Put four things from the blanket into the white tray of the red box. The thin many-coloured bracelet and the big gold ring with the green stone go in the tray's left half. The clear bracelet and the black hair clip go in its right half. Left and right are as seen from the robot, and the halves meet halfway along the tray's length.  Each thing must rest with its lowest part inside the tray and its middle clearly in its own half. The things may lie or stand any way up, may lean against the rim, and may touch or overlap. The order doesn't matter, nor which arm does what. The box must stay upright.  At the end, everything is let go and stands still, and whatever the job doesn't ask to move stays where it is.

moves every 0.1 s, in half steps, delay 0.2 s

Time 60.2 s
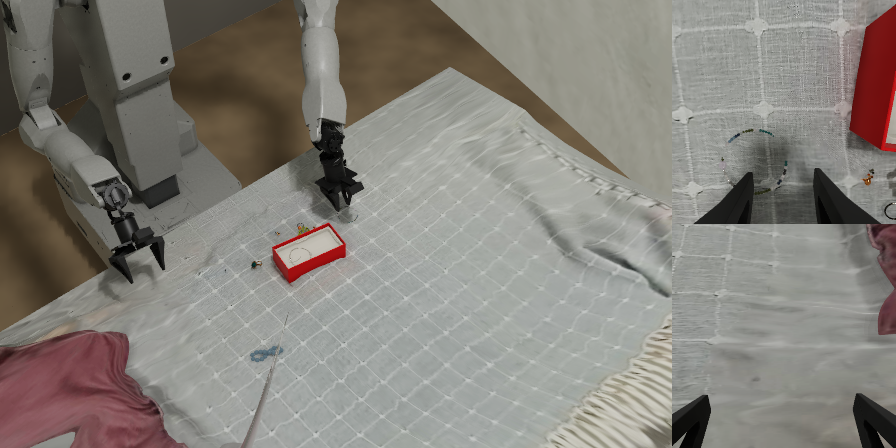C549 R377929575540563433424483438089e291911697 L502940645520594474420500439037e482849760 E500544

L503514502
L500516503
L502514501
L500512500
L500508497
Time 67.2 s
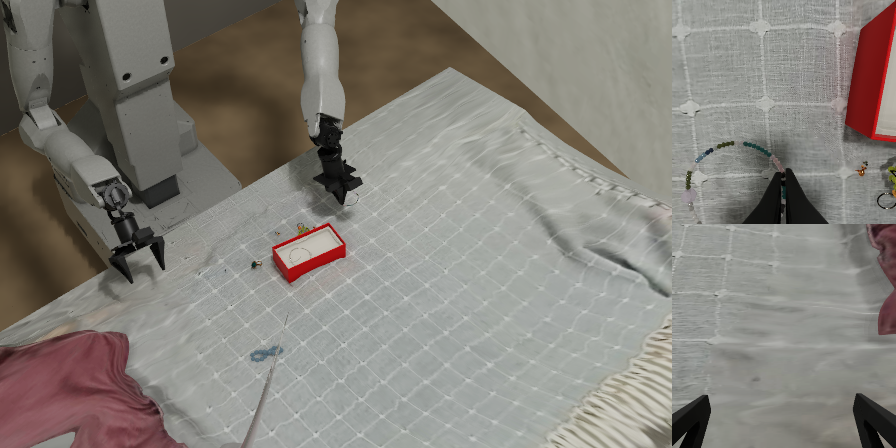C549 R377929575540563433424483438089e291911697 L502937646521594473421500439003e482849762 E500544

L502496501
L502496501
L500496500
L500496500
L501496498
L501496498
hold
hold
L503496500
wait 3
L494488488
L487476474500502500500
L476470453499506502500
L466464433499508502500
L466464430497508500500e497480442
L464478429497508500500e494480437
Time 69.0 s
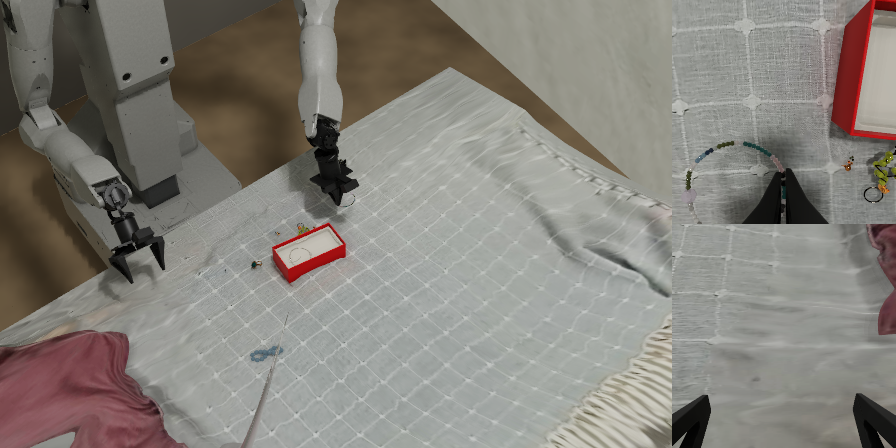C549 R377929575540563433424483438089e291911697 L498935642519595475420500440003e481849759 E500544

L470486428498506499500
L474486426498506499500
L464494433499506502500
L464496439499506502500
L473498451
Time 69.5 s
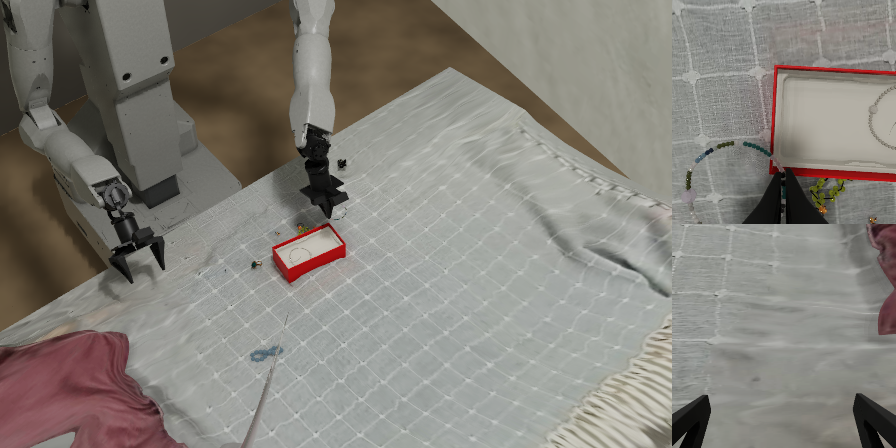C549 R377929575540563433424483438089e291911697 L492930626518594473417500445003e479847744 E500544

L478496457
L481502462
L483506461
L487520472
L488530483
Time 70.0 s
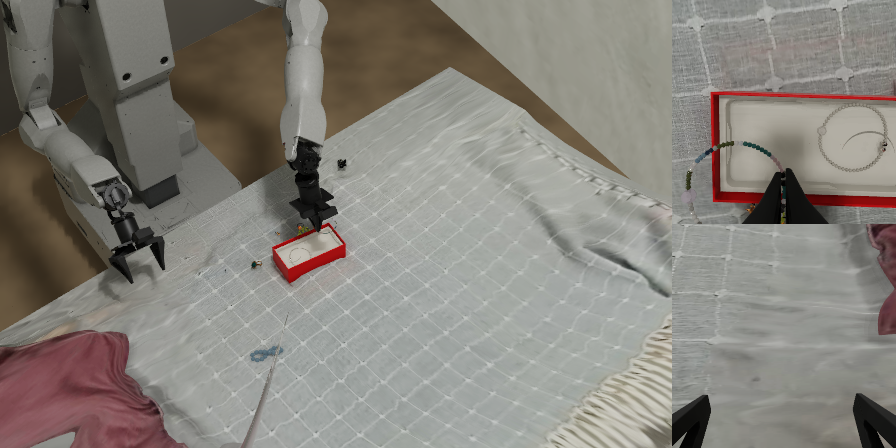C549 R377929575540563433424483438089e291911697 L485932615517595473416499446003e474849734 E500544

L495538493
L497538498
L499530502
L499522502
L498518499
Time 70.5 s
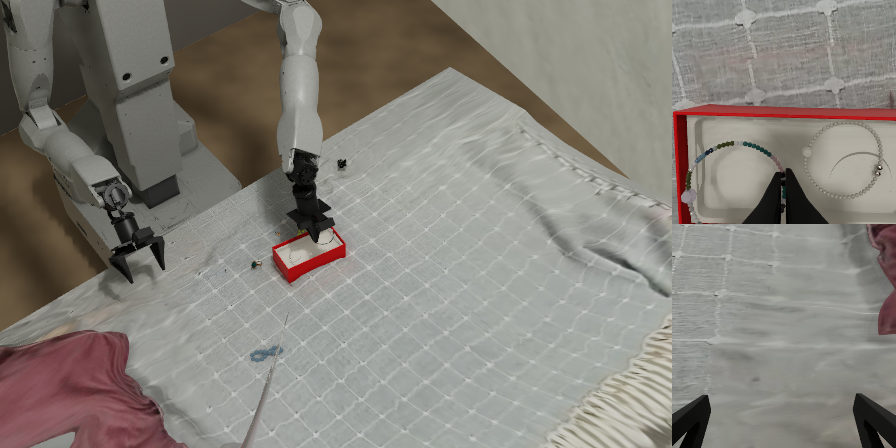C549 R377929575540563433424483438089e291911697 L484938612517595472416499447003e470851729 E500544

L498516496
L498512496
L497510498
L497512498
L498512499
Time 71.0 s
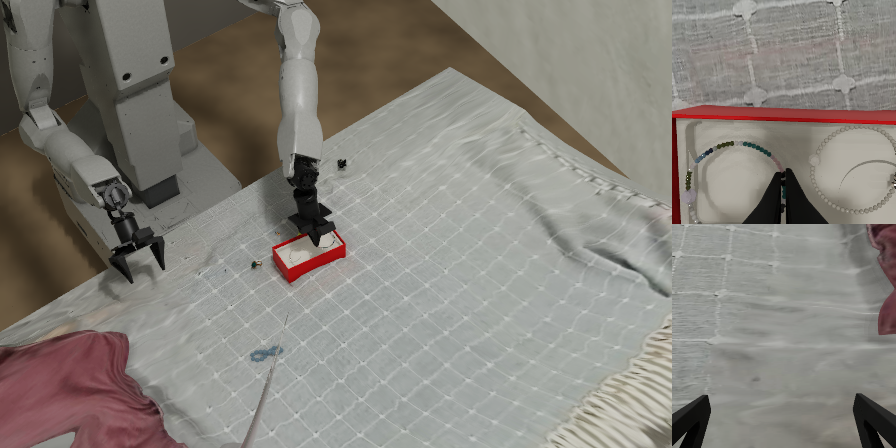C549 R377929575540563433424483438089e291911697 L484942612517595472416499446003e469853729 E500544

L498514499
L498510499500500500514
L498504499500500500511
L497498498498500499506
hold
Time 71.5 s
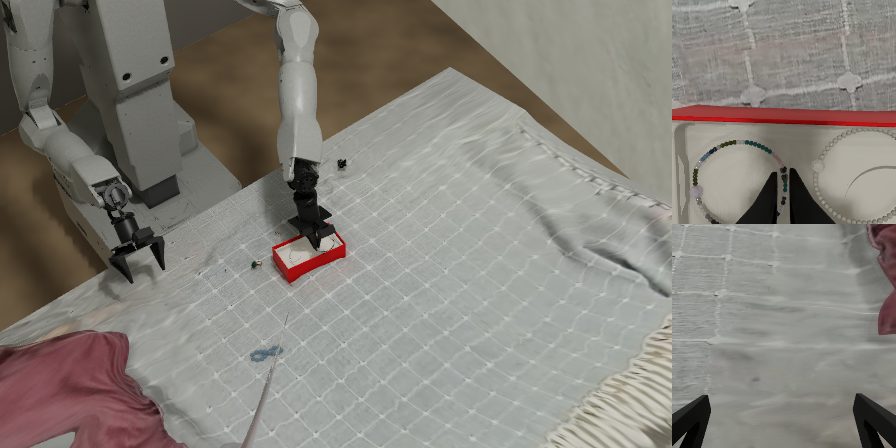C549 R377929575540563433424483438089e291911697 L484945612517595473416500446011e468854728 E500544

hold
hold
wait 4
L501478498
L502458501
L503432510500500500539
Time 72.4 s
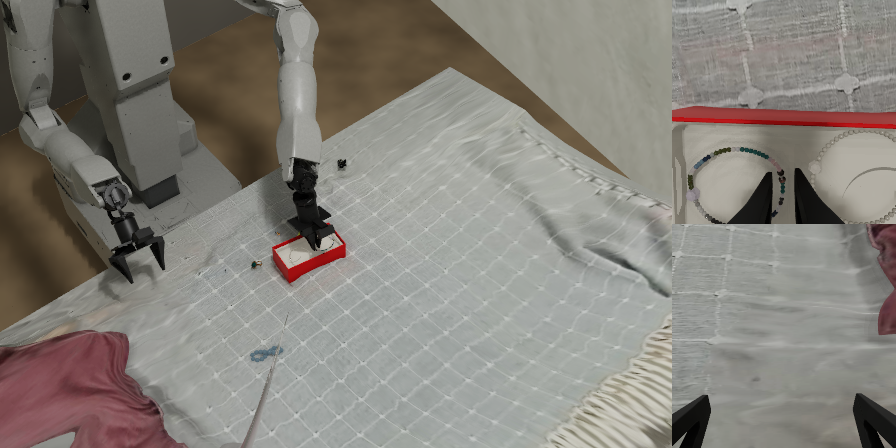C549 R377929575540563433424483438089e291911697 L484945612518594472416500446014e469854729 E500544

L515414520500500500539
L531436545497498498524
L532470566497496498505
L529492573
L522512581500496500500
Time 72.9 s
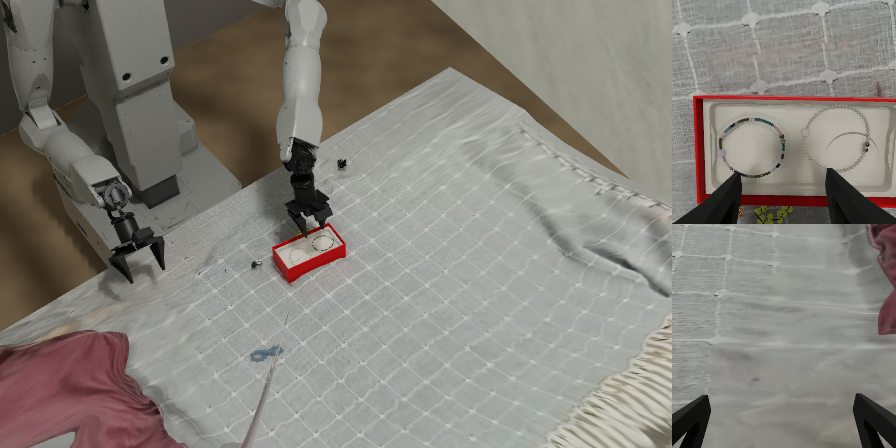C549 R377929575540563433424483438089e291911697 L484930615518594470415499447051e475849736 E500544

L521508577
L521504577498498499500
L522502553
L521502555500496497500
L522502563
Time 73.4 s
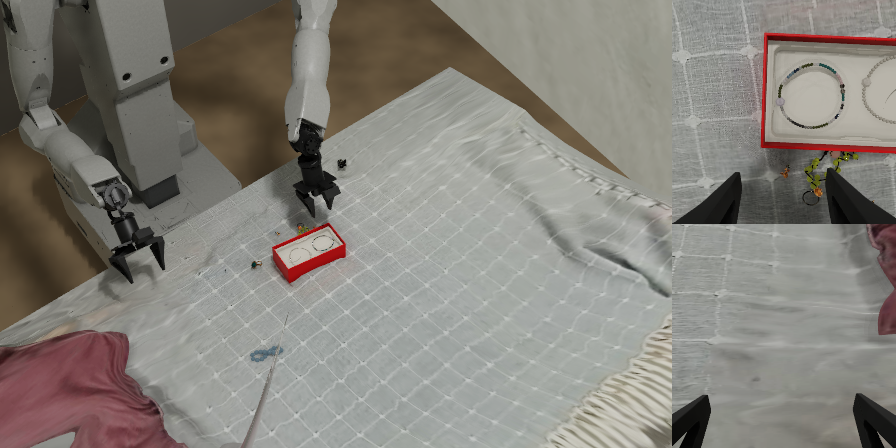C549 R377929575540563433424483438089e291911697 L489931633519593469417499445051e481847753 E500544

L514504572497498500500
L516504554
L524506560500496497500
L520502565
L516502574498498499500
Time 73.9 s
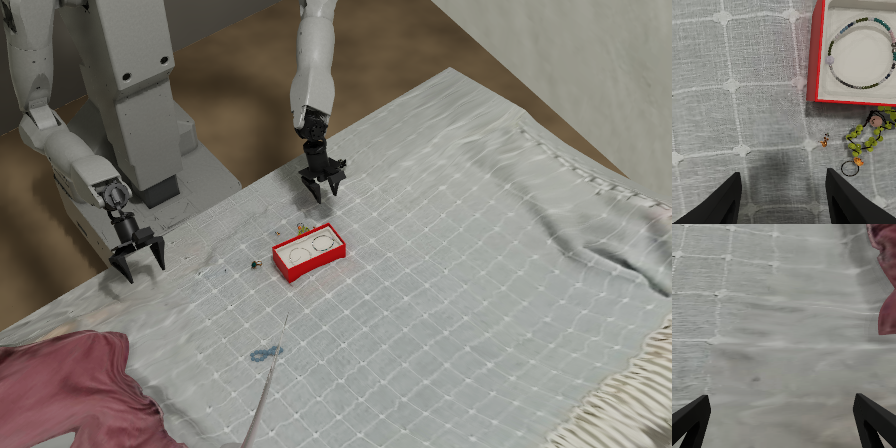C549 R377929575540563433424483438089e291911697 L493932647521593468418499443051e484846767 E500544

L513504551
L521506557500496497500
L520502565
L516500574497498500500e496492573
L515504555e494498553
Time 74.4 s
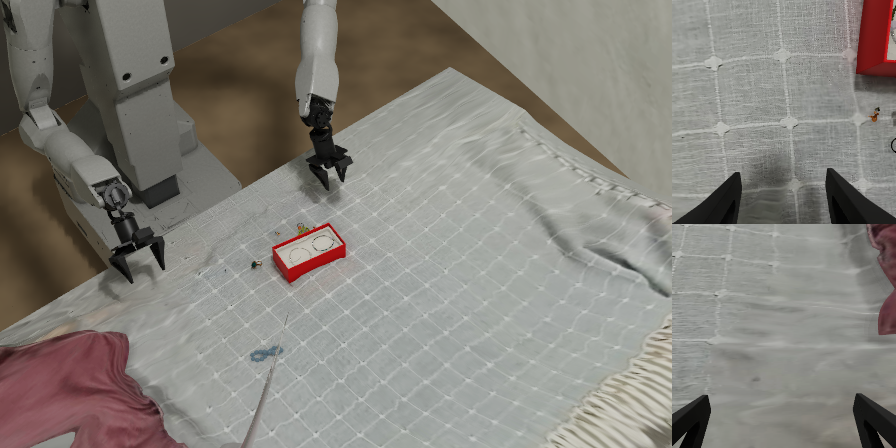C549 R377929575540563433424483438089e291911697 L497933661524591467419500442051e485843779 E500544

L519512563501496498500
L517510569498498499500
L516502571
L516500554498496499500
L524502557
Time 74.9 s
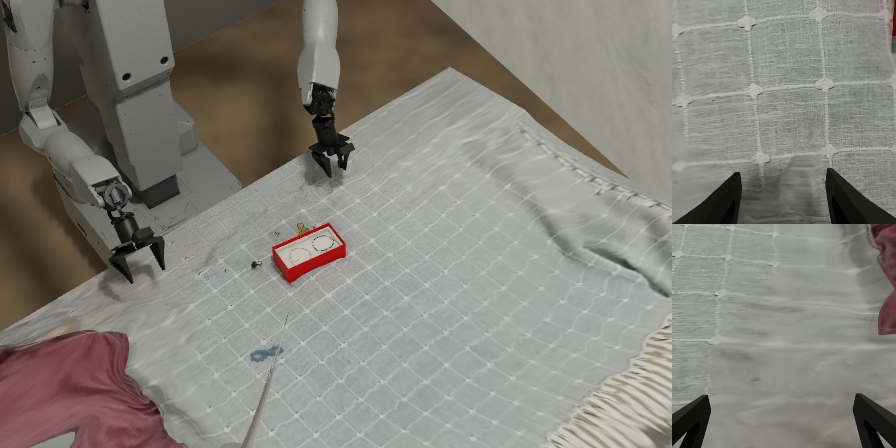C549 R377929575540563433424483438089e291911697 L498934676523590464419498442051e484841794 E500544

L520502565500498497500
L517502572498498499500
L511504554
L517506549
L513506541498498499500
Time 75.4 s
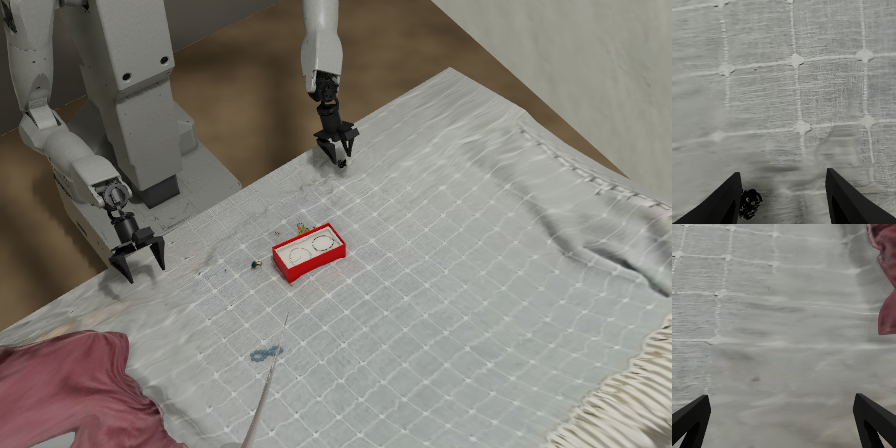C549 R377929575540563433424483438089e291911697 L503935691526590465421499439051e483836805 E500544

L512508537
L506510535500498500500
L506506525
L506508515
L502510507
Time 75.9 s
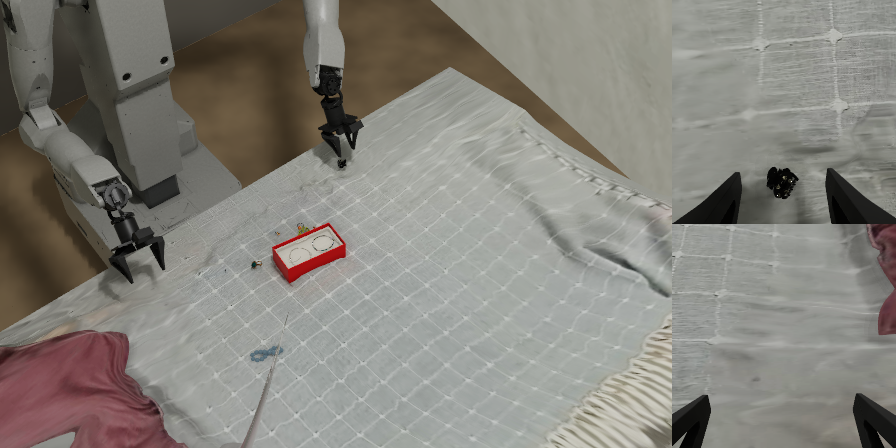C549 R377929575540563433424483438089e291911697 L506937698527589464421499438051e481834811 E500544

L501514506
L502516504e496512502
L502516504e494512501
L497522508
L493520509
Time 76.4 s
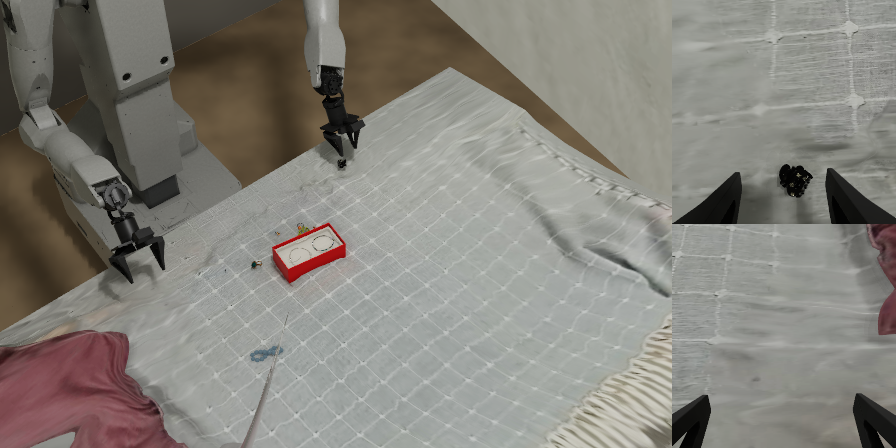C549 R377929575540563433424483438089e291911697 L507939700528589464422500438051e481835812 E500544

hold
hold
hold
L501498498
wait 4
L486512502
L472526503498500499500
L473544505
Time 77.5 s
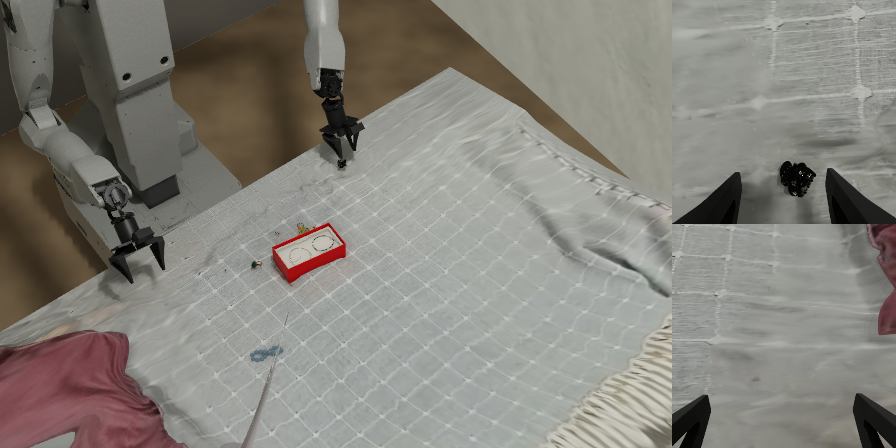C549 R377929575540563433424483438089e291911697 L506942701528589464422499438051e480836812 E500544

L481560508
L492548504
L497530500
L497514500500500500495
L500504500500500500495
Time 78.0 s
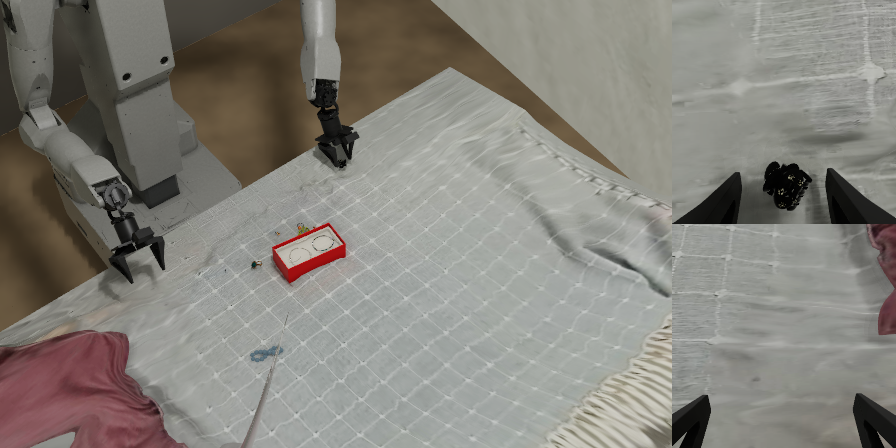C549 R377929575540563433424483438089e291911697 L503952702528589464422500438051e480840809 E500544

L502500501501500498492
L500498500500500500492
L499498502500500500492
L499500502500500500492
L499498502500500500492
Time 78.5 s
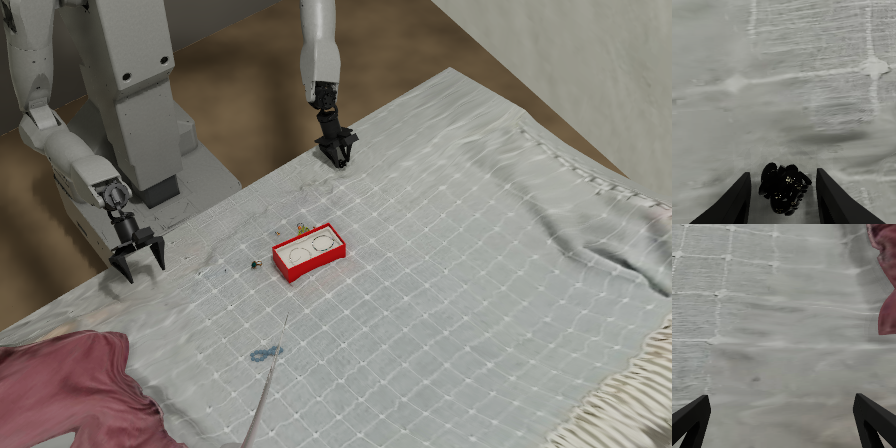C549 R377929575540563433424483438089e291911697 L503953701528589464422500438038e480841809 E500544

L499498502500500500492
L499498502502500501492
L502498501500500500492
L500498503500500500495
L499500502500500500506
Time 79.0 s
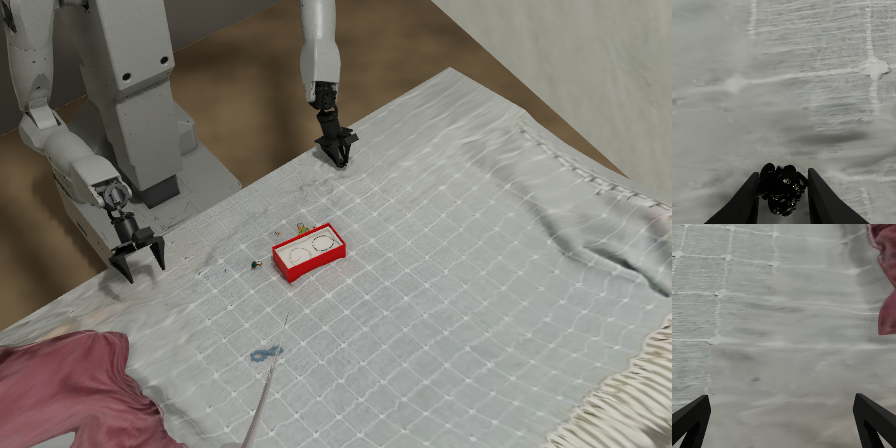C549 R377929575540563433424483438089e291911697 L503953701528589464422500438029e480841809 E500544

L499482502
L500466503
L499436502
L508412503
L510420503
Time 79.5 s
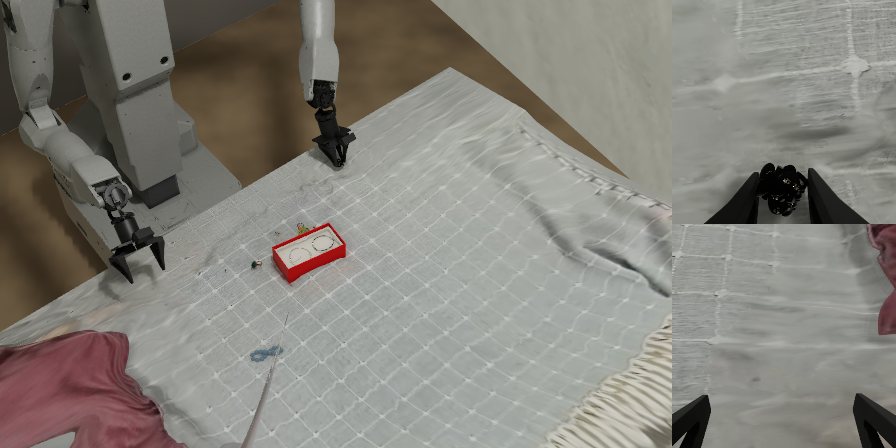C549 R377929575540563433424483438089e291911697 L500949701527589463421499439029e480839810 E500544

L509442505e496482525
L502474507e494494513
L493504515
L486514514
L495502503
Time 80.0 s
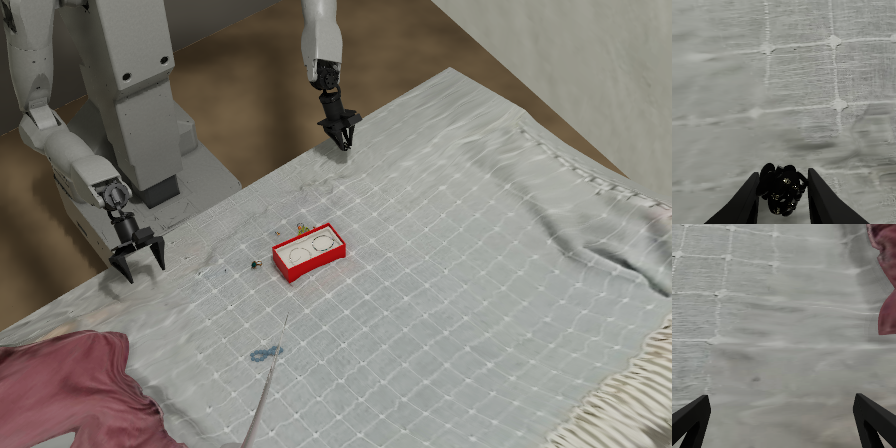C549 R377929575540563433424483438089e291911697 L505934700529588462422500438029e479834815 E500544

hold
hold
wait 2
L492494484
L486488463
L478480437
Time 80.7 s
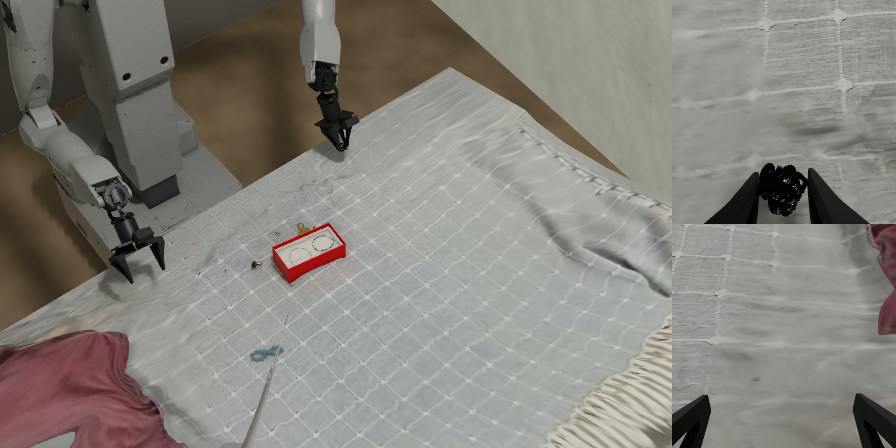C549 R377929575540563433424483438089e291911697 L503937702528589464422500438029e479835815 E500544

L473478425499504502500
L473478425
L474484426500504500500
L479488427
L477490426500504500500
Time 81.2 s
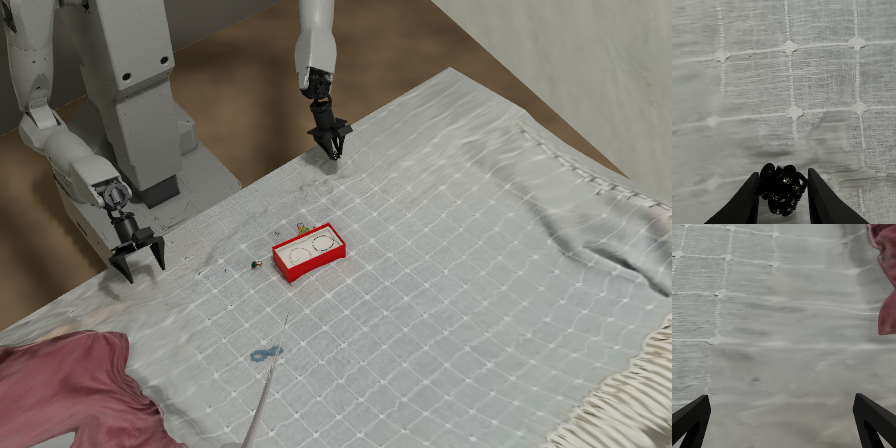C549 R378929575540563433424483438089e291911697 L497933687527589464421500439029e481839806 E500544

L483492451
L484496452e497524465
L482500442
L480502431500500500500
L472508455
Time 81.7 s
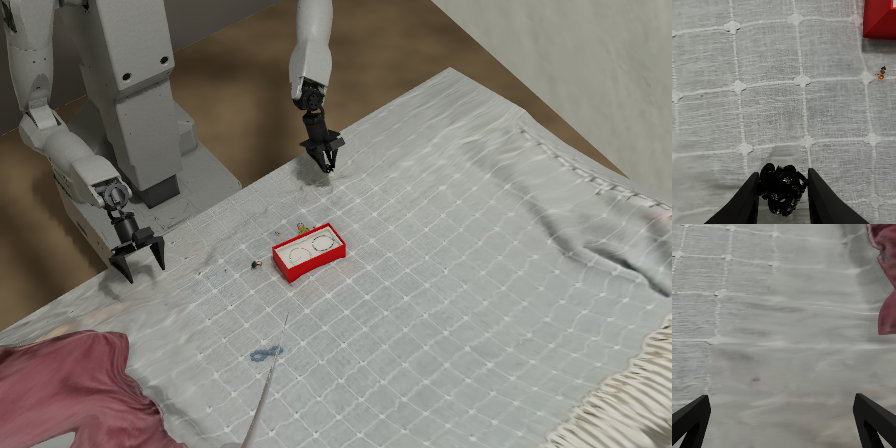C549 R377929575540563433424483438089e291911697 L494930672528589463419500441029e482845794 E500544

L471502449499504502500
L477502441
L482500432500502500500
L483496451
L477496449
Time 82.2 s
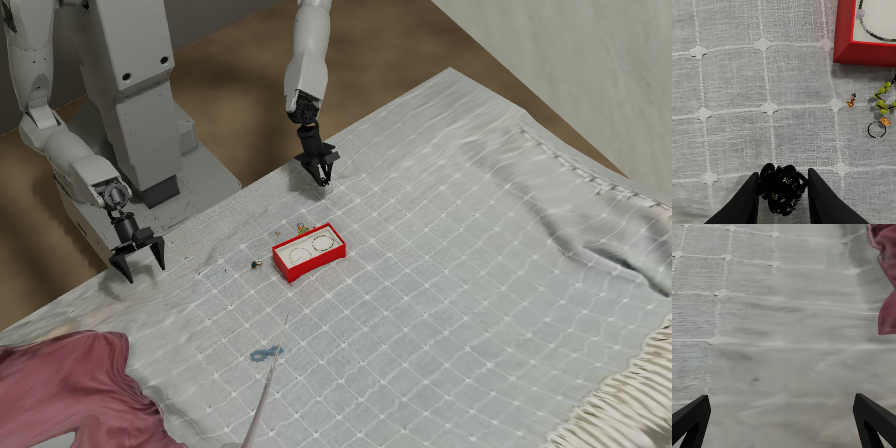C549 R377929575540563433424483438089e291911697 L489932659528589464419501441029e481851783 E500544

L479500440500502500500
L482500430
L483496451
L475494447499504502500
L479498440
